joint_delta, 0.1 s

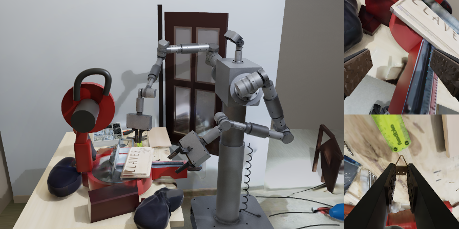R joints 3 86 -6 -64 -78 -54 5, 536 -15 51, 8 14 -99, -91 41 -2, 13. L joints 115 129 -84 -136 9 57 -24, 366 436 132, 78 -1 -63, 31 -87 39, 78. Camera 512 1712 847, -10 -93 -34, -99 10 0

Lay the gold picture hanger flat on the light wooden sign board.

R492475510474509499401495 L502498497499495499501500
